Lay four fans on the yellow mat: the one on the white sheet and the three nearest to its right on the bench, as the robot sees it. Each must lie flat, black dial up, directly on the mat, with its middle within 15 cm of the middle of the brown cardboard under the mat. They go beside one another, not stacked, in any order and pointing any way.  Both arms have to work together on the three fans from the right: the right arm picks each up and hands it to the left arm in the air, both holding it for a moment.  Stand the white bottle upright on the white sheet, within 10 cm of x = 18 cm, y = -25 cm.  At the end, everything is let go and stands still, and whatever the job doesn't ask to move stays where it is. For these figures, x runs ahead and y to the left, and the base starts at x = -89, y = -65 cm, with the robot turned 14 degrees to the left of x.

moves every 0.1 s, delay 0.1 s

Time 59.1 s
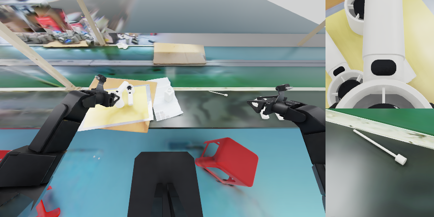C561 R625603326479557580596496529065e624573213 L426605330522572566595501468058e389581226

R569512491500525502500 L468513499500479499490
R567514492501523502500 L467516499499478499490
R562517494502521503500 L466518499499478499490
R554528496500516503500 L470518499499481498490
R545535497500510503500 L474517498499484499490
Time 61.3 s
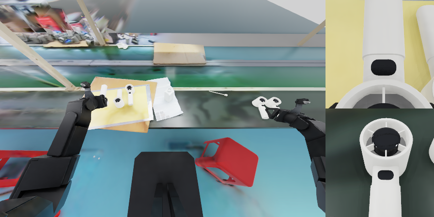C561 R667623321512560579599500485065e625573220 L402616332486570570598500519058e399590221

R499524494489501502500 L502544496
R500526499494501502500 L504542495
R501524499497501502500 L503528496
R500521498 L503519497
R500513498 L503509498
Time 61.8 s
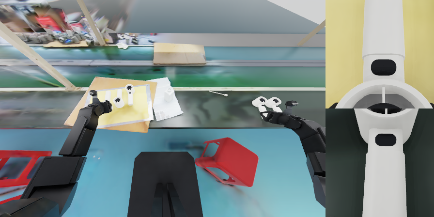C561 R667633320512570570599499484065e626573224 L402631331486571569598500520058e402593221

R499506499 L503505498
R498502499 L504502499
R498502500 L504502499
R498502500 L504502499500501501514
R498502500 L504502499500501501514
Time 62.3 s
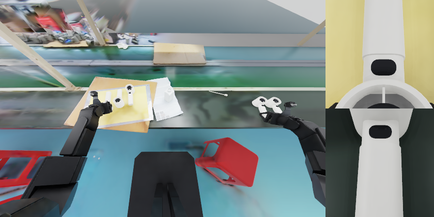C561 R668635320512571570599500484065e626573225 L402632331486571569598500520058e402593221

R498502500 L504502499500501500513
R498501500 L503501499
L502501498
L501501498
hold
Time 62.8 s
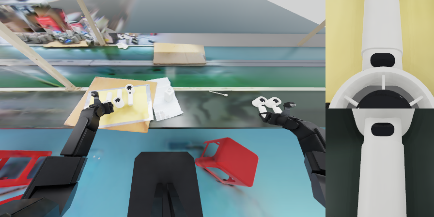C561 R668635320511571570599500484065e625573225 L402632331486571569598501520070e402593221

R500499500500500500460 L501496500
R500499500500500500460 L501491500
R499492500500500500460 L501480499
R498484500500500500468 L501469498
R495467500501499500469 L502460498502503501500
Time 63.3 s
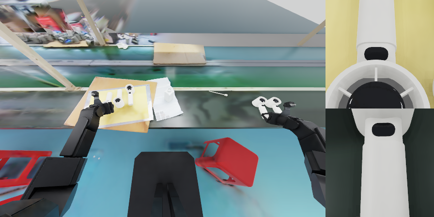C561 R667635320511572569599500484032e625573224 L404630330487572568598500519070e402593220

R493449502502499499469 L503455499503504501500
R483444506503494498469 L505454500503508501500
R472444510505490498490 L512457500503511501500
R459457508504485497490 L517464501503515502500
R450467507503482497490 L523468502503519502500
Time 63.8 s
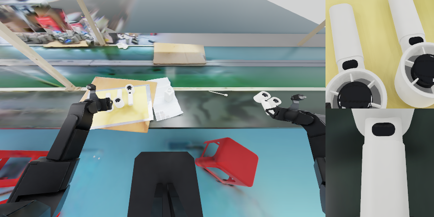C561 R658619320505573568600502491032e625573217 L411615328497572569600498506070e398589219

R438478507502479499490 L524472502502520502522
R432484507502478499490 L527472503502520502522
R428488505502477500490 L528471505503520502513
R427490504501476501490 L529467508504521501500
R428490504501476500490 L527468508503521502500
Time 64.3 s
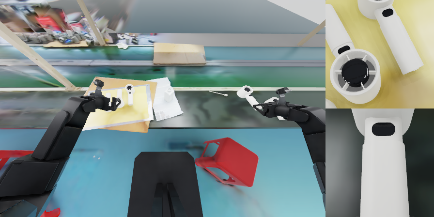C561 R629611322482571568597500525032e625573214 L427607327522572565596497471092e391584222

R430489505501477500490 L525471507503521502500
R429486507502477500490 L525473507504520502500
R428484509503477500490 L523477506503519502500
R427485507503477501490 L524480505502520501500
R427486506502477502490 L520482506502519502500
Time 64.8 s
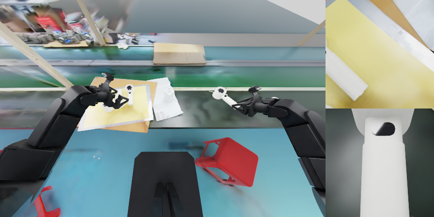C561 R596610323459573554580500560032e624574221 L444598327546571554577497437092e387578233

R428486506502477502490 L518484506501518502500
R429486506502477501490 L519485505501519502500
R429486505502477501490 L519486506502519502500
R428486505502477502490 L519486507502518502500
R428487504502477502490 L521486507501518501500
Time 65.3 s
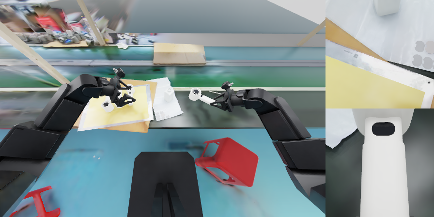C561 R566607324443573537555501583032e621578236 L456593326561571536552498414092e386575245

R429488504501478502490 L523485507501519501500
R431490504500478502490 L526486507501519500500
R433491505500478502490 L527486506501519500500
R438492505500480502490 L522488506501516500500
R443493505500482501490 L519488507501514500500
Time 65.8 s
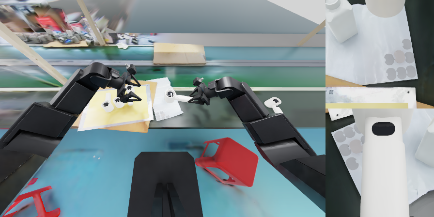C561 R529602325431572510515500599032e607581261 L470588324570571510515499401092e390570262

R460495503499488501490 L512490507501509500500
R474495503499492501490 L507491508501505500500e501483519
R490498500499496500490 L502493506e497485511
R498498501 L496495506
R499497500 L493495507
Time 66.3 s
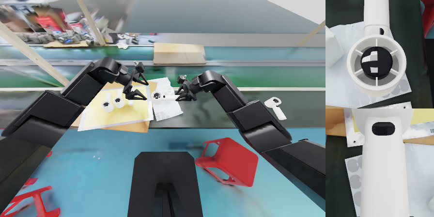C561 R514601326430572499498500600032e597581274 L477586324571570499501499400092e393566271

R499497500 L493495507
R499497500 L493494507
R499497500 L493494506
R499497500 L494495505
R499498500 L496497503
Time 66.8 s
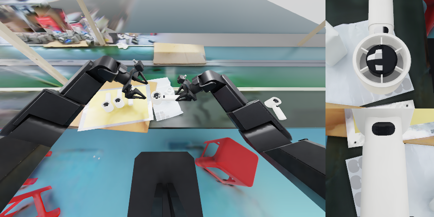C561 R514601326430571498498501600032e597581274 L476586325571571501501499400092e393565272

R499498500 L499498502
L499498501
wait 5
L504504500
L509508500
L520520499
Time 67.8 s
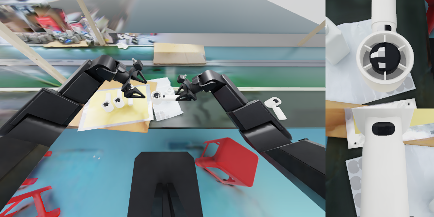C561 R514601326430571498498501600032e597580274 L476585326570571502502500400092e393566272

L531530497
L540534492497501498500
L537535492497500499500
L527525494
L521516494497500498500
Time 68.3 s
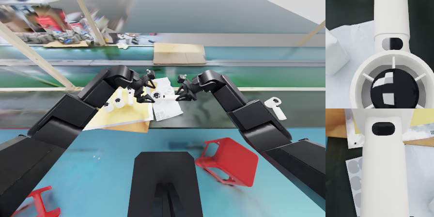C561 R514601326430571498498501600032e597580274 L487597327569573503502502400092e402573273

L511510496
L507507496
L505506495
L506506495
L506506495
L506506495
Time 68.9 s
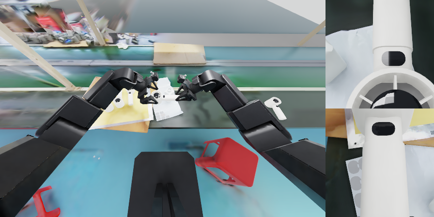C561 R514601326430571498498501600032e597580274 L490599327569572503503501400092e404575274

L505504496499500499460
L502502498500500500460
L501500499500500500460
L501499500500500500460
L501499500500500499460
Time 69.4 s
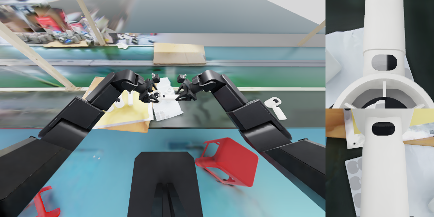C561 R514601326430571498499501600032e597580274 L491601326570572502503500400058e405577273

L501499500500500499460
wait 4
R501500500500500500535
R501500500500500500535
R501500500500501500532
R501500500500501500512
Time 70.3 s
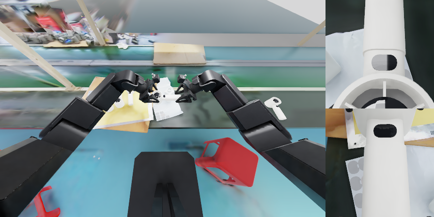C561 R514601326430571498498501600059e597580274 L491601326570571502503500400058e405577273

hold
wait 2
R510498500 L487499500
R519495501 L476499500
R539493499500505500500 L455500501500492501490
R556493499500510499500 L437502502499484502490
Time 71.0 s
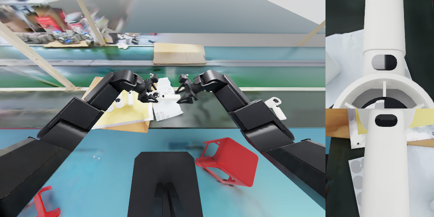C561 R517599326429570498498501600065e600580271 L488600326571570502503500400058e403577270

R560496493500519499500 L433501497500478502490
R555502487499526499500 L440497496501474501490
R547504481501525499500e530502437 L446495493502474501490
R545501482501524499500e526497441 L445495492502474501490
R535499487501518498500 L444493494502473501490
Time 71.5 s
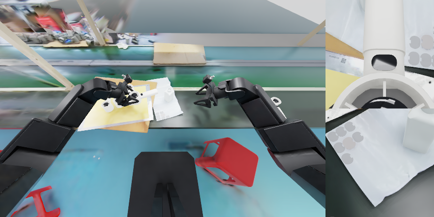C561 R542599323433570524535502594065e616578251 L458602327563571531546498411058e388575247

R523499490501511498500 L444493494502473501490
R510498496501505499500 L446494494502473502490
R505500498 L446496494501473502490
R505501500 L446499494501474501490
R505502500 L444501496502474501490
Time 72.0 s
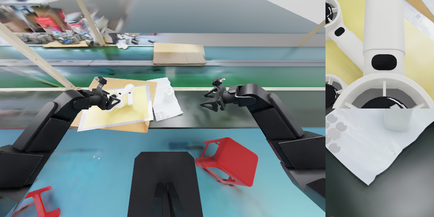C561 R549598321437570533548501588065e620578241 L429603325539571558585498447058e382574225

R505502500 L443507496501473502490
R505502500 L444511496501472501490
R504501499 L447515497501473499490
R503501500 L445522496500472499490
L449527497499476500490
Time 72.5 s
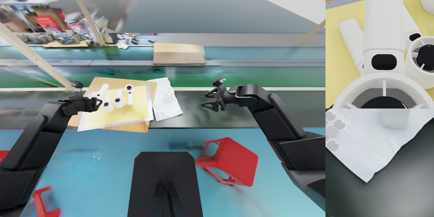C561 R550598321438571534548501588065e620578240 L400608323504570571600501494058e385577213

L459530497499480499490
L476537498499488499490
L489541499499494499490
L496539499
L501536500
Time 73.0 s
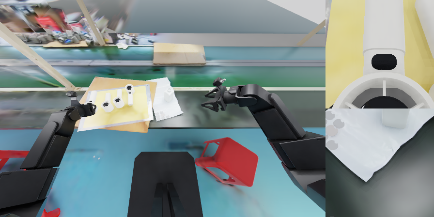C561 R550598321438571534548501588065e620578240 L385623322486570570598500519058e392583211

L502524501
L502514503
L502502506
L502500505
L502500505
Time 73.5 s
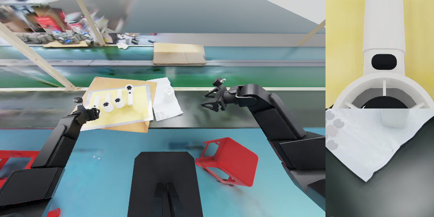C561 R550598321438571534548501588065e620578240 L384632320486571569598500520058e393585211

L502500505
L502500505500501500514
L502500505500501500514
L502500504500501500513
L502499504
L501498503
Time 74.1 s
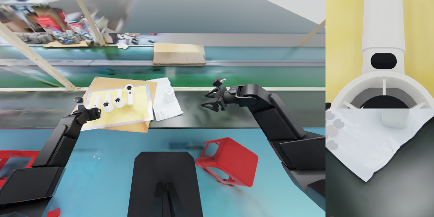C561 R550598321438571534548501588065e620578240 L385633321486571569598500519070e393585211

L500498502
hold
L500494499
L500488499
L501472497
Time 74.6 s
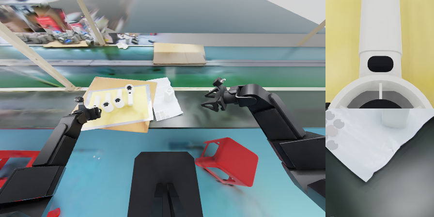C561 R550598321438571534548501588065e620578240 L385633322487572569598500519070e393585212

L503459495
L501446491503501501500e494490484
L501445482e492488479
L504449476
L505452473
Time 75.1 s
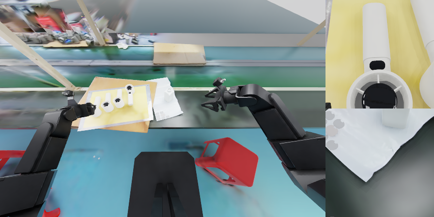C561 R550598321438571534548501588065e620578240 L386615318487572568598499520070e392583207

L504464478
L503474484
L503486491
L500492494
L500496496
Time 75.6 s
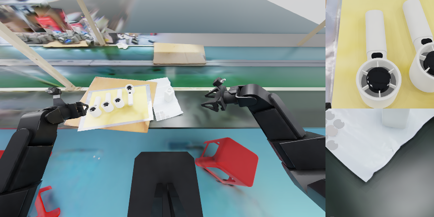C561 R550598321438571534548501588065e620578240 L388603311487571569598500519070e390579200

L499496496
L499496496
L500497496
L500497497
L500499498
hold
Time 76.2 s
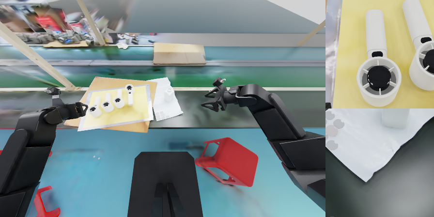C561 R550598321438571534548501588065e620578240 L388603310487571569598500518070e390578200

hold
hold
hold
hold
hold
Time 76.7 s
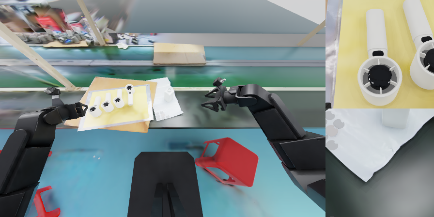C561 R550598321438571534548501588065e620578240 L388603310487571569598500518070e390578200

hold
hold
hold
hold
hold
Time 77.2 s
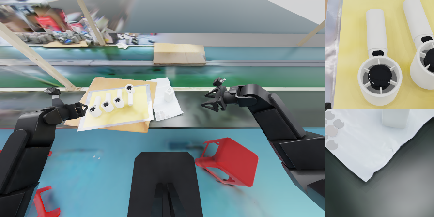C561 R550598321438571534548501588065e620578240 L388603310487571569598500518070e390578200

hold
hold
hold
